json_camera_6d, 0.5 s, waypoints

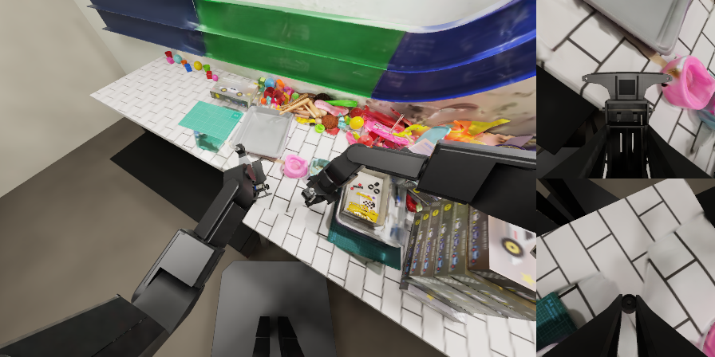R 142 84 588, -41 64 65, -52 -75 41, 13. L -43 -14 635, 23 -5 97, 92 -31 -24, 35. Base. Camera 645, 0 -50 -87
{"right": {"position": [0.142, 0.084, 0.588], "rotation": [-0.751, 0.167, -0.639, -0.518, -0.749, 0.414], "gripper": 0.013}, "left": {"position": [-0.043, -0.014, 0.635], "rotation": [-0.310, -0.950, 0.024, 0.922, -0.307, -0.237], "gripper": 0.035}, "base": [0.000, 0.000, 0.000]}

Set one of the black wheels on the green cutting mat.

{"right": {"position": [0.130, 0.110, 0.628], "rotation": [-0.752, 0.119, -0.648, -0.487, -0.763, 0.425], "gripper": 0.000}, "left": {"position": [-0.043, -0.014, 0.635], "rotation": [-0.310, -0.950, 0.025, 0.922, -0.307, -0.235], "gripper": 0.000}, "base": [0.000, 0.000, 0.000]}
